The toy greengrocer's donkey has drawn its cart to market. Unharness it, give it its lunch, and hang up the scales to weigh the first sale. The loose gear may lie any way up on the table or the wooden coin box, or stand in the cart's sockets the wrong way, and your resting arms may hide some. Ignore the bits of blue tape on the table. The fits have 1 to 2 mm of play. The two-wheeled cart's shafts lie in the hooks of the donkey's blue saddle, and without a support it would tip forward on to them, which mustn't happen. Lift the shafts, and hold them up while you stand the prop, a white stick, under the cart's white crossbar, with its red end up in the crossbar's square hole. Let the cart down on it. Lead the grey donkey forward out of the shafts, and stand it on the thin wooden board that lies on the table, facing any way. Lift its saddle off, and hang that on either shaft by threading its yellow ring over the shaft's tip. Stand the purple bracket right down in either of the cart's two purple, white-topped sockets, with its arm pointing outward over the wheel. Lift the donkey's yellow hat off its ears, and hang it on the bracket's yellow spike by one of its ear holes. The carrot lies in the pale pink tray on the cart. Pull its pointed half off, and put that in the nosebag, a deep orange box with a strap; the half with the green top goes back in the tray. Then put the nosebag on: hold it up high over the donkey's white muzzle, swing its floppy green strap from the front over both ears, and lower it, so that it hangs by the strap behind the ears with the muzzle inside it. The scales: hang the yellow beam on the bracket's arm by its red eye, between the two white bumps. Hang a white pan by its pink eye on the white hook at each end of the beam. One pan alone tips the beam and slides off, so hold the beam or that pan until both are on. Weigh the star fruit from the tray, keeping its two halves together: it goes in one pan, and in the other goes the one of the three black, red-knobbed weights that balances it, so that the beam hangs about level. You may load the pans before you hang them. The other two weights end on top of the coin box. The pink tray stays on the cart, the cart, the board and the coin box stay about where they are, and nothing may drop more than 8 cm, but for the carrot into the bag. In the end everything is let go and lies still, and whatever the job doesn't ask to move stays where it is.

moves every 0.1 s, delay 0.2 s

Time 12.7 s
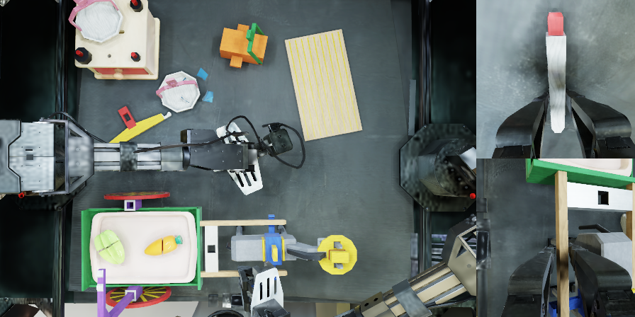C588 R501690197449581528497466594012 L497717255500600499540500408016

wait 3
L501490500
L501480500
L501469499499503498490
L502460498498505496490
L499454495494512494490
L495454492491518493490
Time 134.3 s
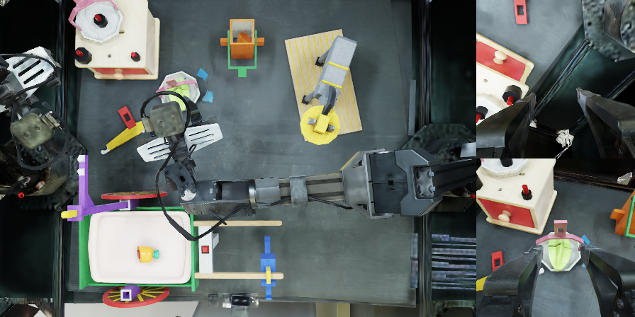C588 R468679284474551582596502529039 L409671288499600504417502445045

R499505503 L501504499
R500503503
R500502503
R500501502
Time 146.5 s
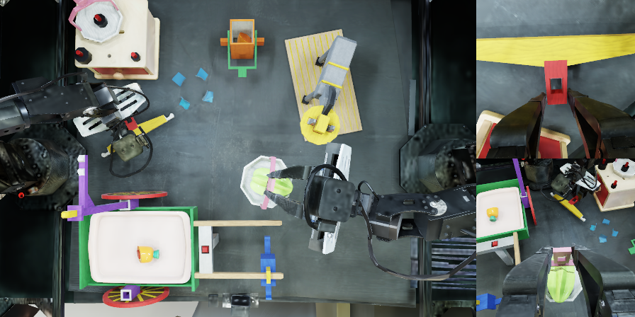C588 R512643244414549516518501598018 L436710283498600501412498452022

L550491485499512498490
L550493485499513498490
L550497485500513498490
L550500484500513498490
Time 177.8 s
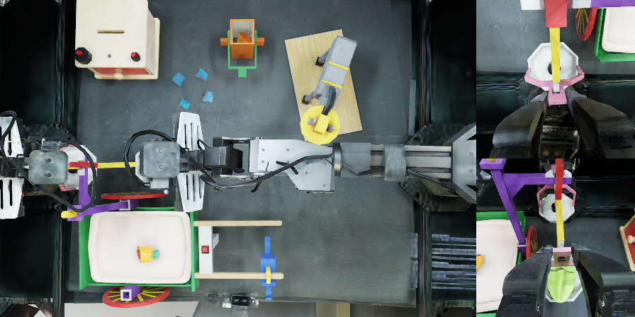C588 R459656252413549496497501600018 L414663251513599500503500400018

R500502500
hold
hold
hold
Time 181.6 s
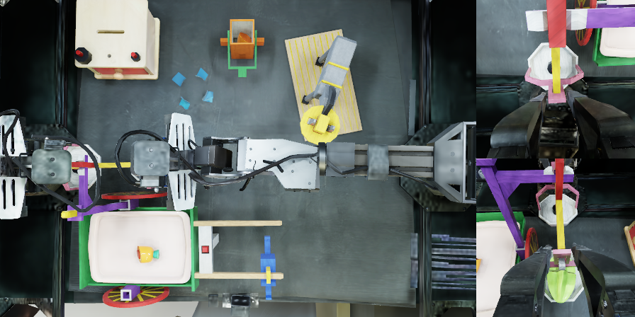C588 R455659252413549496497503600025 L417661252513599500503500400025

R501502499500500500492 L500500500500500500492
hold
hold
hold
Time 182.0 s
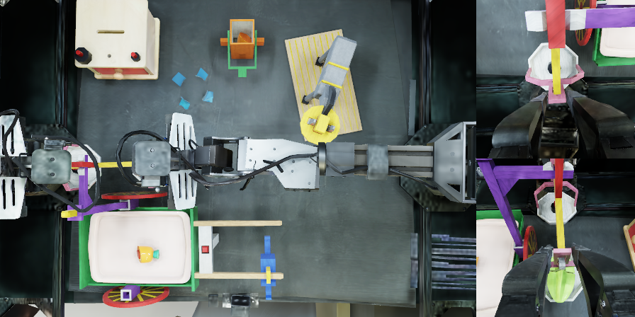C588 R455660253413550496497502600019 L417661251513599500503499400019

R500501500500500500514 L500500500500500500515
R500501499500500500514 L500500500500500500515
R500500500500500500509 L500500500500500500509
hold
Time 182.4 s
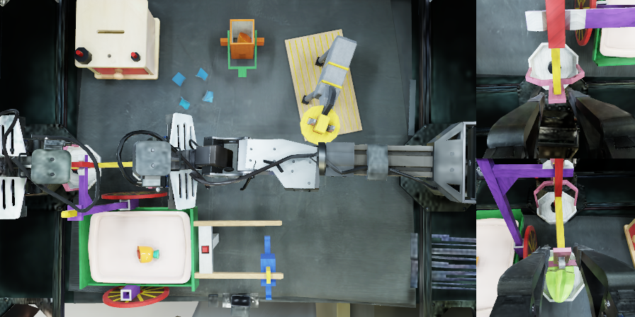C588 R456660253413550496497502600028 L417661251513599500503499400028

hold
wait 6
R509494500 L499490500
R518489500 L497479500
R528481499502499500500 L497469500
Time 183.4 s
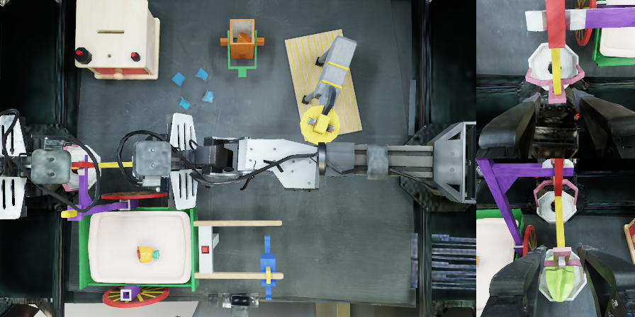C588 R456661252414551496497502600033 L417660252514599500503499400033

R533476499504498500500 L498464500
R531485492512492496500 L511461500499500495500
R528497487520487493500 L523458500498500490500
R524507480525484490500 L530463501497500489500
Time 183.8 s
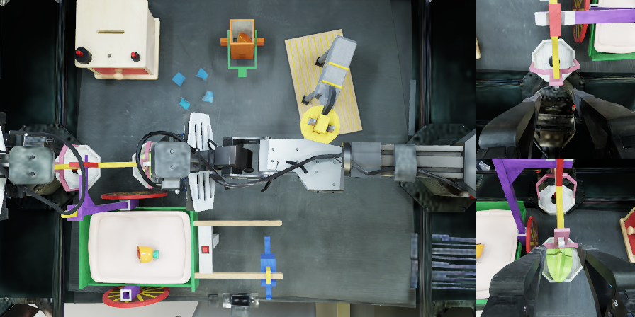C588 R466656252415552496494497600033 L417648252516599499503499400033

R522509477527482489500 L531469501497500490500
R519509480525484490500 L533474501498500491500
R517506484522486492500 L534476501498501491500
R518506487522485492500 L535478501499502491500
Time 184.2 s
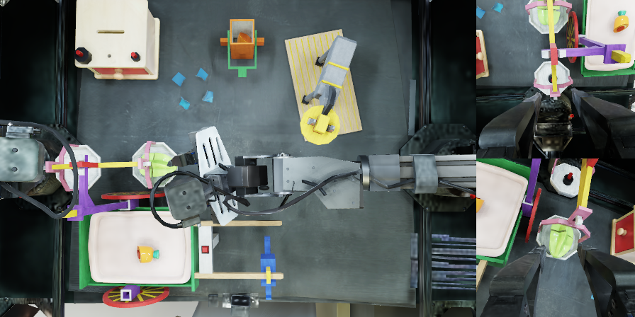C588 R473660246423564497472469591033 L428636252528596497502496400033

R519508486524484490500 L535480502499503491500
R519508487523485490505 L535481501499504491500
R517506487521486492505 L535482501498504492500
R517507489522486491500 L535484502498504492500
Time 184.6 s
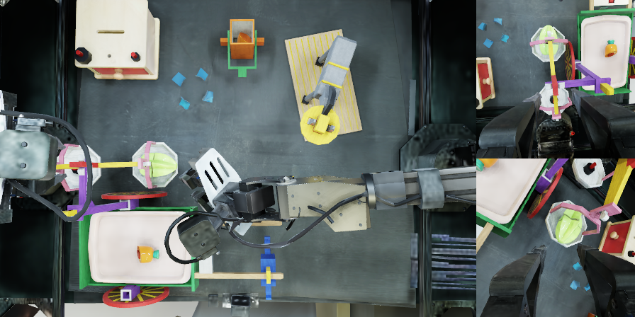C588 R479664242431573503451451572035 L441629253537593495498495400033

R518508490525485490500 L535485503499504491500
R519509489526484489500 L535487503499505490500
R519510489526484489500 L535488503499506490500
R516510492522487490500 L536489504499506490505
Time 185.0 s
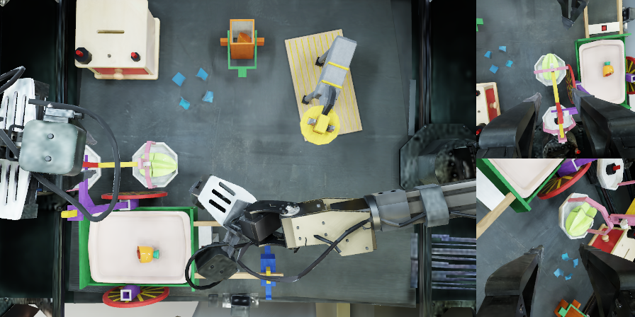C588 R484666239438577510436441549037 L452625254544589492493494400033

R513509494518490492500 L537491504499506491505
R508508498511494495500 L537493504500506491500
R504508499505497497500 L537494503500506491500
R502506501502499498500 L537496504500506491500
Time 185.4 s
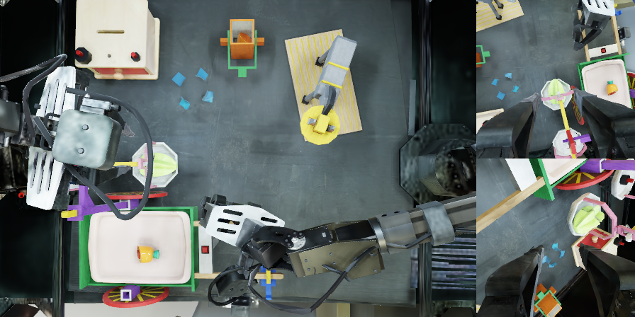C588 R489667236443579521424439522037 L467623257553584487483495402038

R501505500 L537497504499506490500
R501505500 L536499505499505491500
R501505500 L535500506499505491500
R501505501 L534501505499505492500
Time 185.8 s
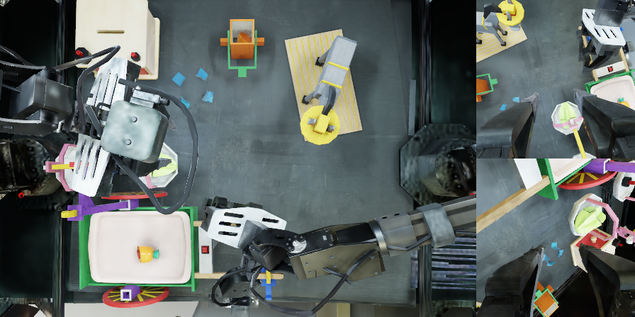C588 R489668236443579521423439521037 L479624259558580484476497403038

R501504501 L533502506500504493500
L532503506500504493500
L531505505500504493500
L532506506499503494500
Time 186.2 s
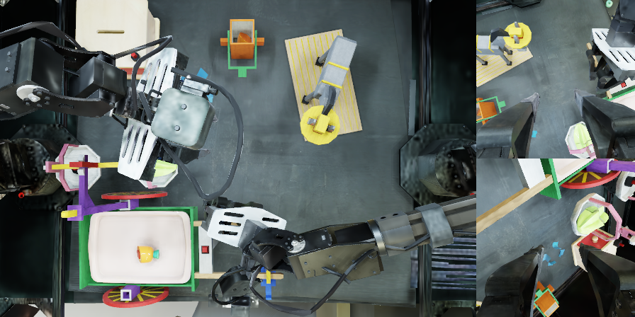C588 R489669236444580521423440521037 L492628262562576480470499405038

L532507507499502494500
L531509507499502495500
L531509507499502495500
L530509507500502495500
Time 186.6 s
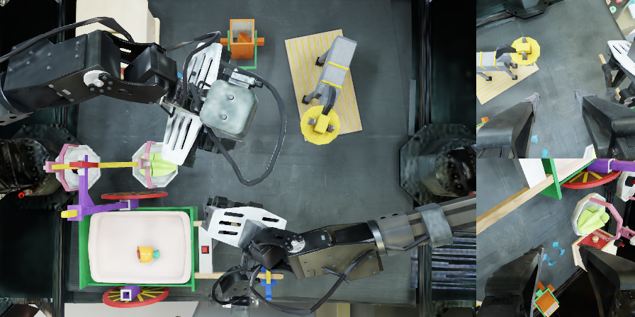C588 R489669236444580521422440520037 L505634265564573477467500406038

L529510508500501496500
L527510507499501496500
L526510506499501496500
L527515508499501497500
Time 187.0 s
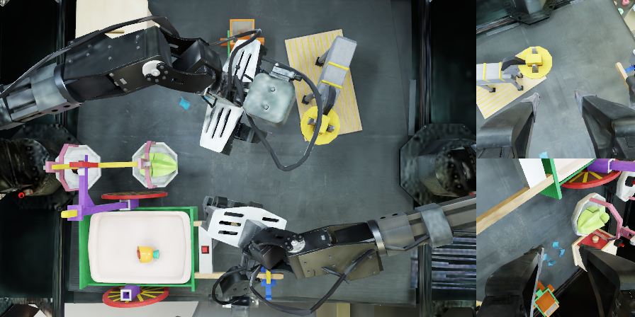C588 R489669236444580521422440520037 L516642269565572476464501407038

L528520509
L523516507
L518509505499500498500
L509497501
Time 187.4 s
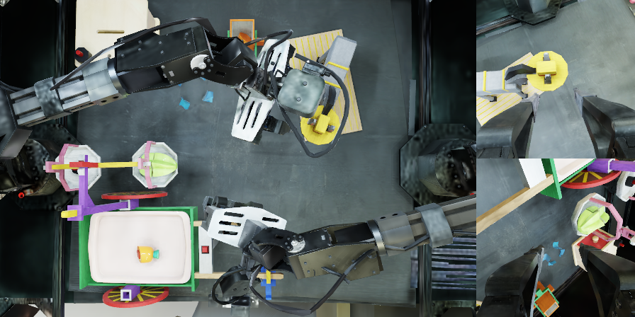C588 R489669236444580521422440520037 L527655273564573475463500407038

L503489498
L500484497500500496500
L499482497500500496500
L498482497500500496500
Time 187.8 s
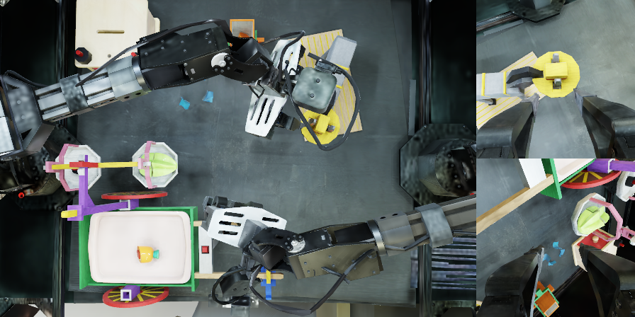C588 R489669236444580521422440520037 L530659274563573474463499407038

L498482497500500497500
L498484497500500497500
L498485497
L499489498
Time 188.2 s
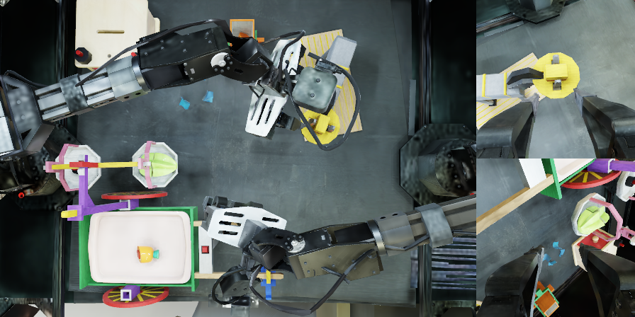C588 R489669236444580521422440520037 L530658274564572474463499407038

L499494499
L500497499
hold
hold
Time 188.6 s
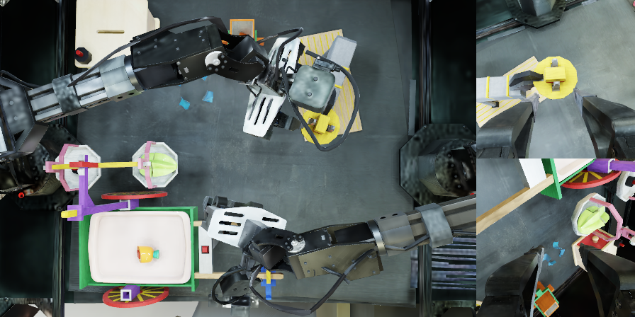C588 R489669236444580521422440520037 L529655274566571474464500407038

hold
L502502499
L504504497
L506506496
L507510494
L510515494
L512519494
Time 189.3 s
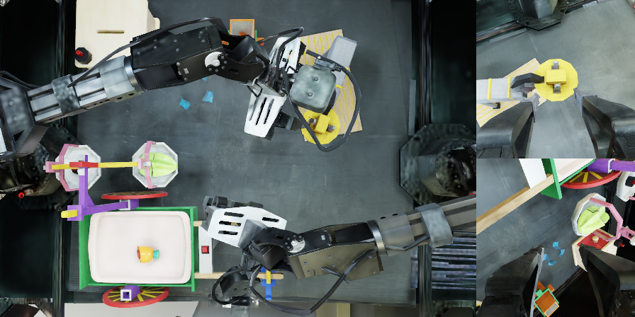C588 R489669236444580521422440520037 L530654273567570475464501407038

L513522494
L513522494
L513522495
L513522494
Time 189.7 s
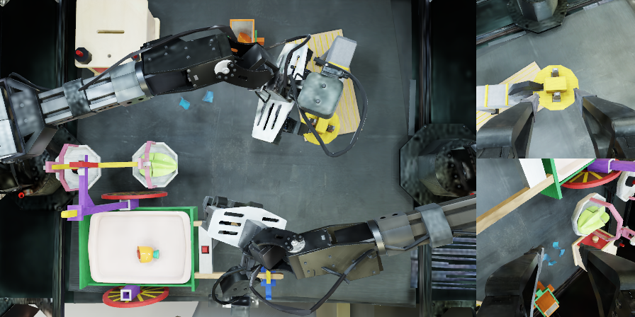C588 R489669236444580521422440520037 L534657272567570475464501407038

L513522494
L512522494
L508518495
L505514497
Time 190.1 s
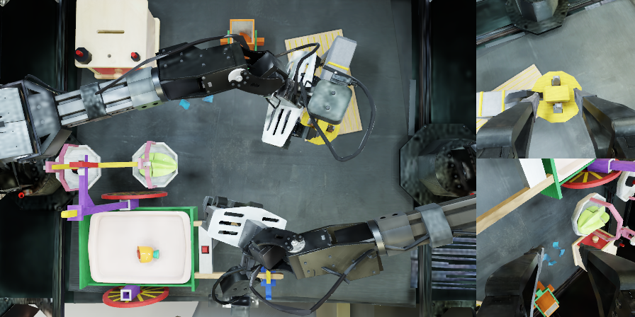C588 R489669236444580521422440520037 L538662270567570475464501407038

L503511499
L502510499
L501511499
L501511499
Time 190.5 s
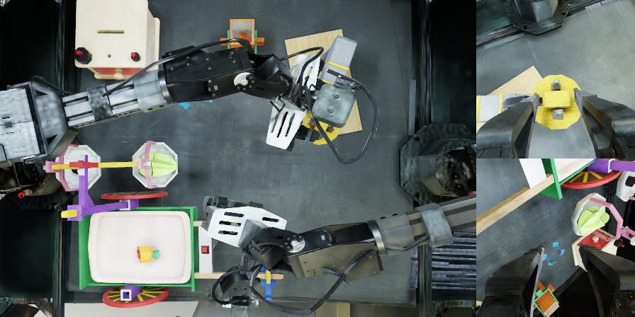C588 R489669236444580521422440520037 L539662270567570475464501407038

L501508498
L500505498
L500502498
hold
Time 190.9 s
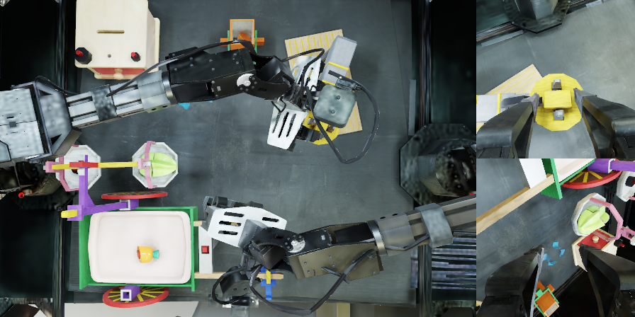C588 R489669236444580521422440520037 L539665270566571474464500407038

hold
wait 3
L500500500500501500483
L500500500500501500483
L500501500500500500489
